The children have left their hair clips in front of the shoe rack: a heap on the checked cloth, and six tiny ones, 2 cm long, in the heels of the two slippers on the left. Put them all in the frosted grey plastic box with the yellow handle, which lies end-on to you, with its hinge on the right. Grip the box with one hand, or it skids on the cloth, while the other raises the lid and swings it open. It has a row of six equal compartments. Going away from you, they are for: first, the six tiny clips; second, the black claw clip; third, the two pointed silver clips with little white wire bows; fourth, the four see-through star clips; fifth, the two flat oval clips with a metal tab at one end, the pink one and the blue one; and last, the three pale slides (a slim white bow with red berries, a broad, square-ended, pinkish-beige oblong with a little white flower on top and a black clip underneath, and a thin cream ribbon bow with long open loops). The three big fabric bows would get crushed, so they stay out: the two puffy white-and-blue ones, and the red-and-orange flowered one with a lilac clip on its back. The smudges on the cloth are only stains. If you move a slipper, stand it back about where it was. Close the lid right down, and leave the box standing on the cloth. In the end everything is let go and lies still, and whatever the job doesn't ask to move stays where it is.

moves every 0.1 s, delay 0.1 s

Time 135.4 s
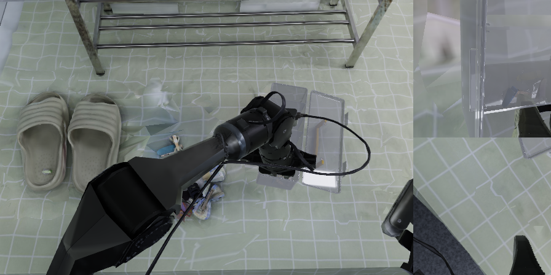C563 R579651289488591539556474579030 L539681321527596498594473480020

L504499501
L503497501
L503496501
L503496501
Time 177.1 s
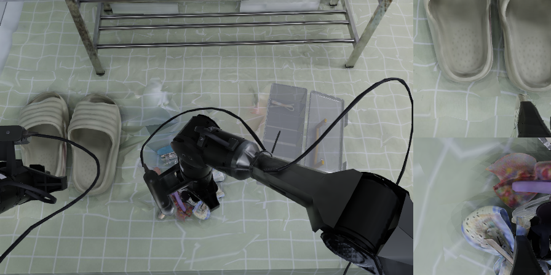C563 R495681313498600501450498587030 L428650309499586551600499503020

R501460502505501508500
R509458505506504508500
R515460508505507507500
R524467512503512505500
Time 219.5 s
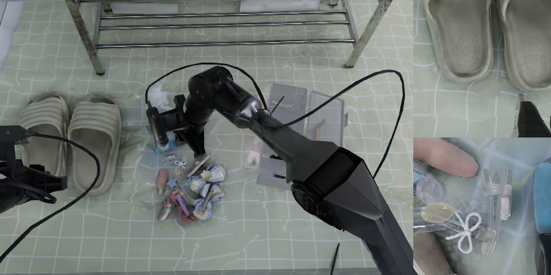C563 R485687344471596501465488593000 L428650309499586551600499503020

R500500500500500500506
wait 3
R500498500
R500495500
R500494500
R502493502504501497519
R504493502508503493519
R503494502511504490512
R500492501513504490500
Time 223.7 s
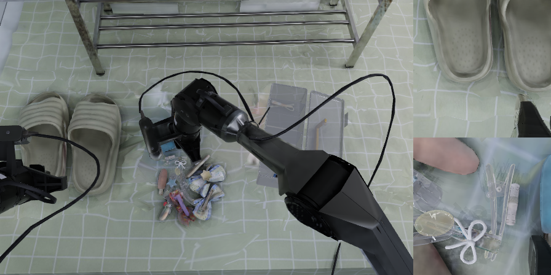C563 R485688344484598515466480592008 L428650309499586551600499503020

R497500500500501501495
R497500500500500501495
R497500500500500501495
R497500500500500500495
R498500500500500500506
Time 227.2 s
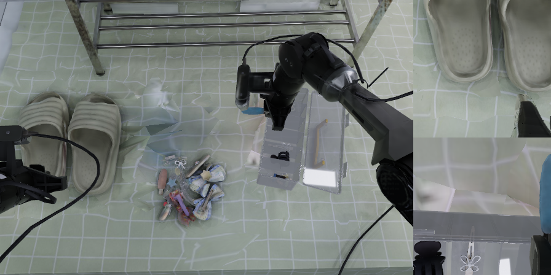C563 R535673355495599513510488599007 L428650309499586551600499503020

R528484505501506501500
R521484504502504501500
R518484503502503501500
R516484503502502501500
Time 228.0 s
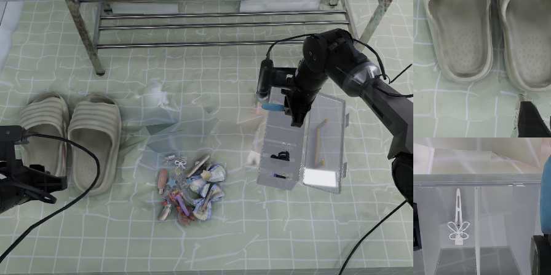C563 R546673356496599511518490598007 L428650309499586551600499503020

R513484502
R512484502502502501500
R509483501
R507483501
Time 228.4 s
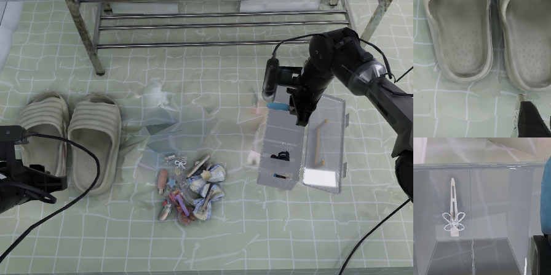C563 R549673357497599510520491598007 L428650309499586551600499503020

R505483500
R504483500
R504483500
R504483500
R503485501
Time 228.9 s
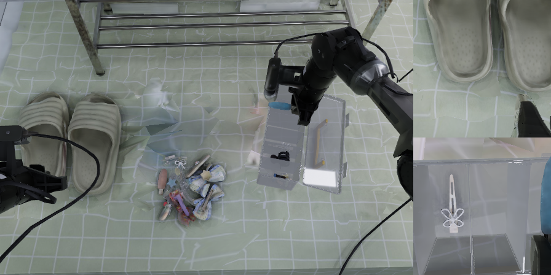C563 R550672357497599510520490597007 L428650309499586551600499503020

R502490501
R500495501
R499497501
R499499501
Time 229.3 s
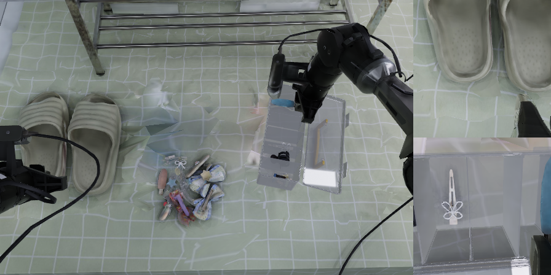C563 R551670357496599512521489597007 L428650309499586551600499503020

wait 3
R502508501499500499500
R505516502496500498500
R505524503494500497500
R505530503492500497500
R503526500494500497500
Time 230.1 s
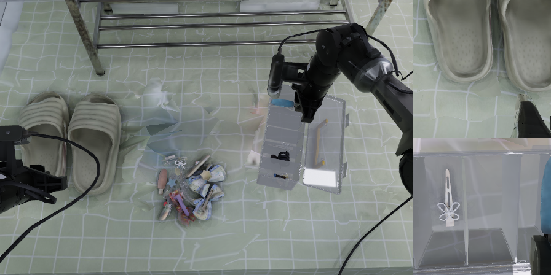C563 R551673358497600509521492597007 L428650309499586551600499503020

R503519499496500498500
R502511500
R502508500
R502508500499500499514
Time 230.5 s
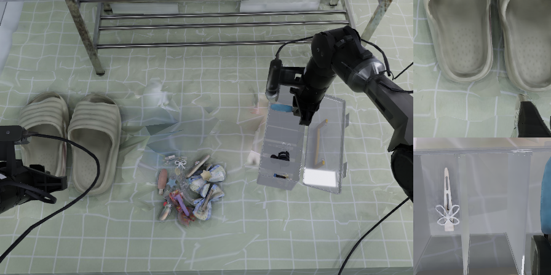C563 R551676358498600506521495598007 L428650309499586551600499503020

R502507500499500499506
R502507500
R502507500
R502507500
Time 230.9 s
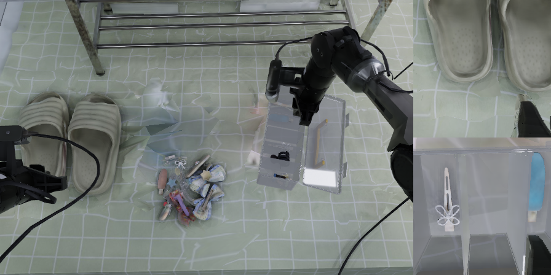C563 R551677357498600506521495598013 L428650309499586551600499503020

R501505500
R501503500
R501487499502500501500
R501473498505499501500
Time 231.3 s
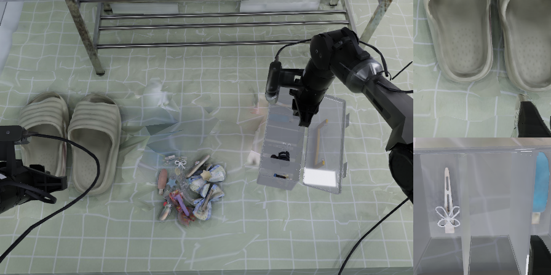C563 R552678357498600505521496598013 L428650309499586551600499503020

R487472497506497502500
R473474496506494503500
R462484494504492502500
R454488493504491502500
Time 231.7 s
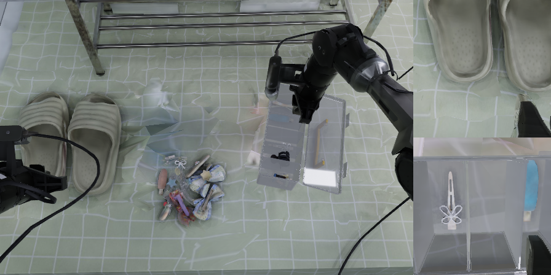C563 R549672357497600509518492598013 L428650309499586551600499503020

R453490492504491503500
R454494490503491503500
R454496489502492503505
R453496488502492503505
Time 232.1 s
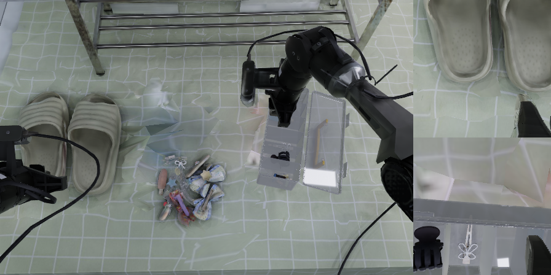C563 R535670355494599512507488599014 L428650309499586551600499503020

R453495487502492503505
R453495485502492503500
R454495483502492503500
R454496482502493503500
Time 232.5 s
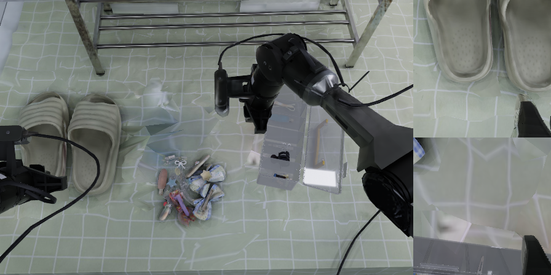C563 R521670351491599513497486599019 L428650309499586551600499503020

R455496480501493504500
R456495480501493504500
R456495479502492504505
R456495477502492504505
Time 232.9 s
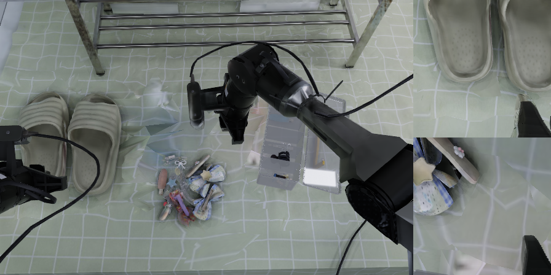C563 R508669345487598514489485598020 L428650309499586551600499503020

R456498476501493504500
R456501477501494504500
R459505480500496503500
R464508483500497503500
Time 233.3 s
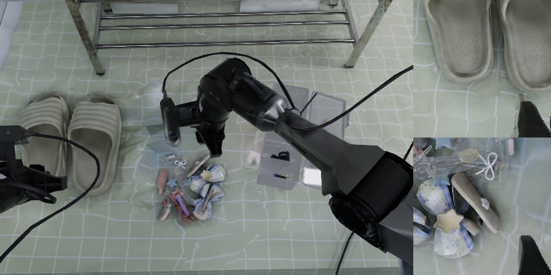C563 R496670338484598513481484597023 L428650309499586551600499503020

R470508486500498502500
R480504490
R483503493
R485503494
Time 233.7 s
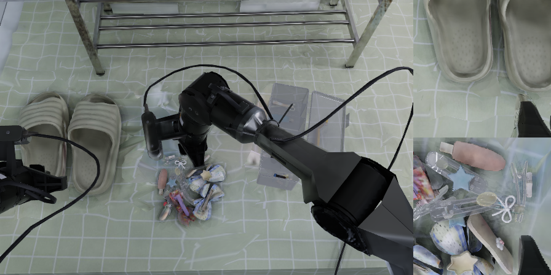C563 R489674334484598512478484596023 L428650309499586551600499503020

R485504495
R486503495
R487502496
R487502496
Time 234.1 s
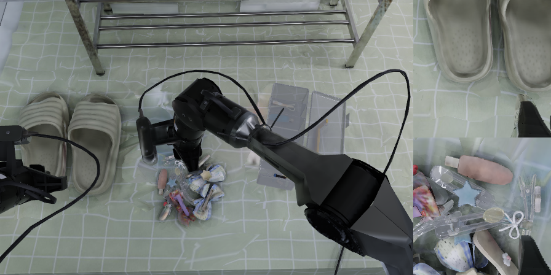C563 R486676333484598511478485596023 L428650309499586551600499503020

R487502496
R487501496
R489499498
R491497499
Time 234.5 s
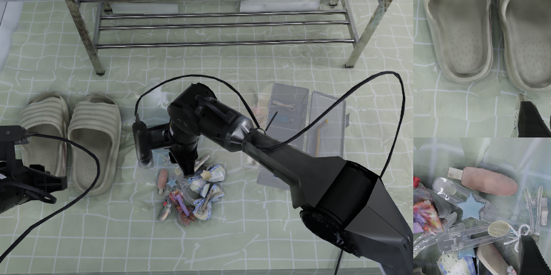C563 R484678332484598511478485596023 L428650309499586551600499503020

R493496499
R494496499
R494496499
R495496499
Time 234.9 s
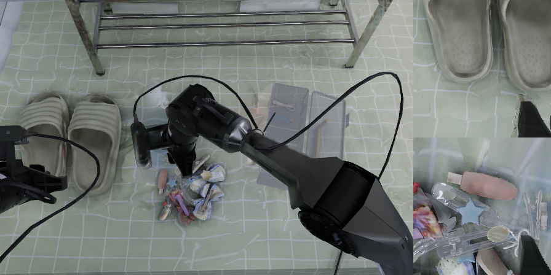C563 R483678332484598512478485596023 L428650309499586551600499503020

R497497500
R499498500
hold
hold
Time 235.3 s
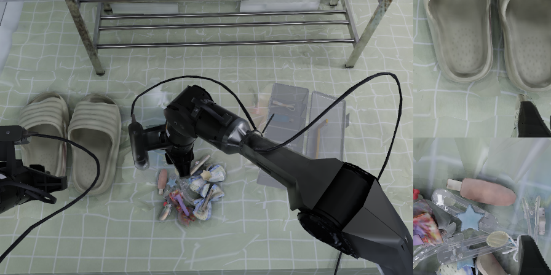C563 R482678332483598513479484596023 L428650309499586551600499503020

hold
R498500500500499500500
R495502499
R492503499500497500500
R492506498500497499500
R494509497500497499500
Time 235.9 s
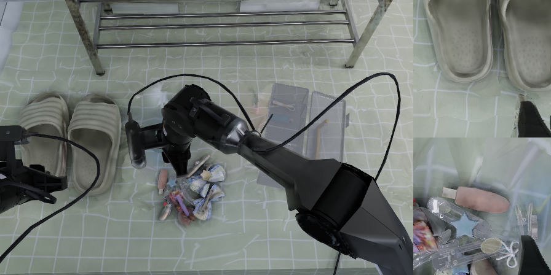C563 R480677332481597514478482596023 L428650309499586551600499503020

R496509496499497498500
R496508497500497498500
R495508498500496498500
R495509497500496498500
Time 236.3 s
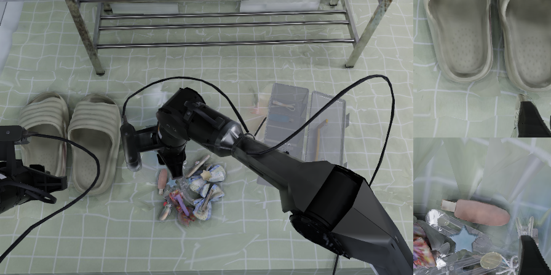C563 R478678332480597514477481595023 L428650309499586551600499503020

R494509497500496498500
R495509496500496498500
R495509496500496498500
R498511497499497498500
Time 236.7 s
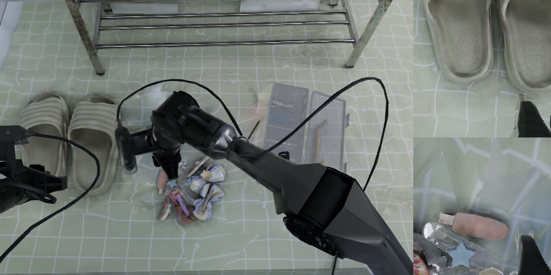C563 R475680332479597515474480594023 L428650309499586551600499503020

R500512498498498497500
R502513498498498497500
R503514498498499497500
R503514498498499496500
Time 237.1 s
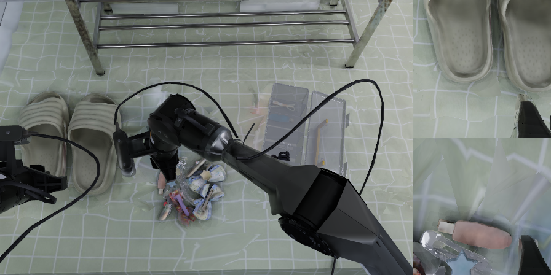C563 R474682332480597515473480594023 L428650309499586551600499503020

R503515498497499496500
R503514497497499497500
R504512497498499497500
R504511497498499498500
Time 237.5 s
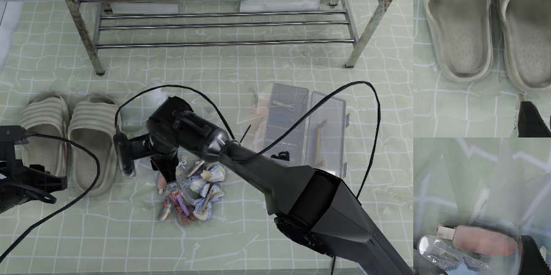C563 R474685332481597514472481594023 L428650309499586551600499503020

R504511497
R503511498
R502509499
R502507499
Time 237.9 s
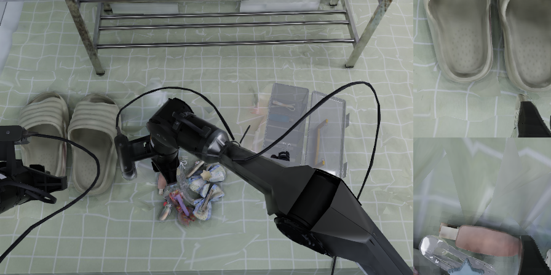C563 R474686331482598513472482594023 L428650309499586551600499503020

R502507499499499498495
R502507499499499498495
R502506499499499499492
R502504498499499499492
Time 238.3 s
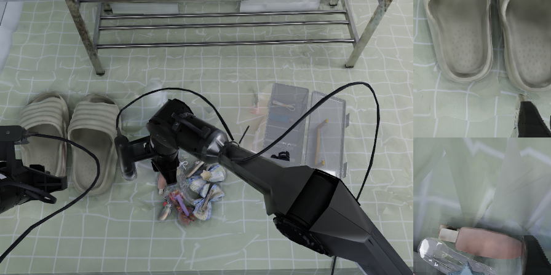C563 R474687331483598513472483594018 L428650309499586551600499503020

R502502499499499499493
R502502499500500499494
R502501499500500500495
R501501499500500500495
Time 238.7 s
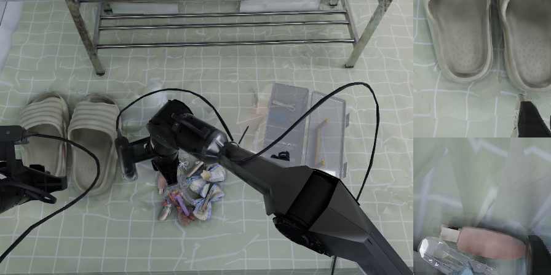C563 R474688331483598513471483594014 L428650309499586551600499503020

R501501499499500500506
hold
hold
hold
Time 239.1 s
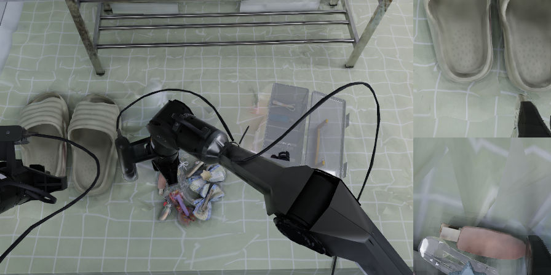C563 R475688331483598513471482594014 L428650309499586551600499503020

hold
R496499506501500501500
R492496513502500503500
R492485512503500504500
R496474508504500505506
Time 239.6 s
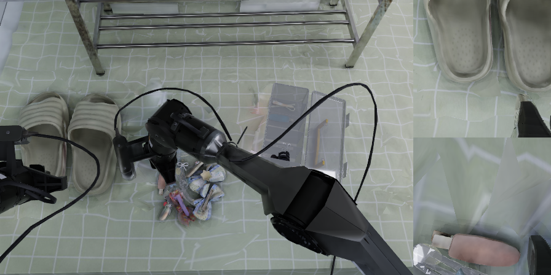C563 R473688332481597514470481594010 L428650309499586551600499503020

R499461506505501506500
R500500500500500500500
R500500500500500500506
R500503500
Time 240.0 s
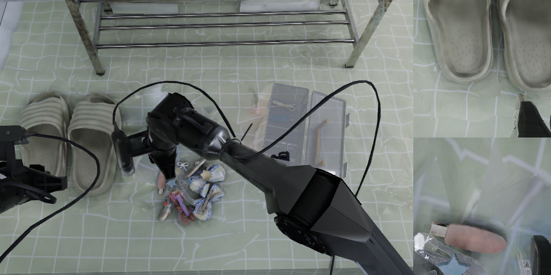C563 R473684333480597514470480593006 L428650309499586551600499503020

hold
R499496501501500501506
R499496501
R499496502
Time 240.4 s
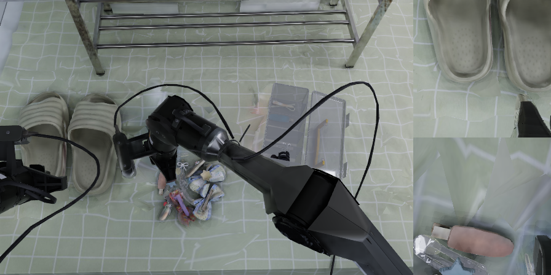C563 R474686332481597513470481594001 L428650309499586551600499503020

R498494502501500501506
R498494502
R498495502
R499497501
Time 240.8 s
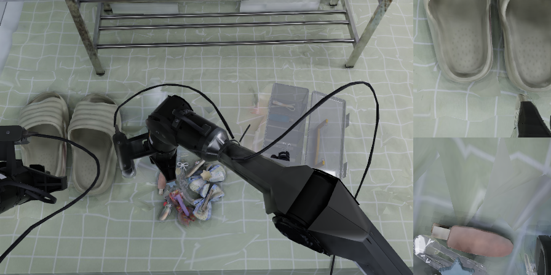C563 R473685332481597514470481593000 L428650309499586551600499503020

hold
hold
hold
hold
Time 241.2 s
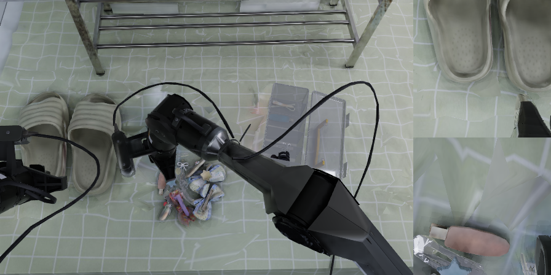C563 R473684333480597514470480593000 L428650309499586551600499503020

hold
R504491501501501501514
R507480502502501502507
R515480504501502502513
R518484508500503501510
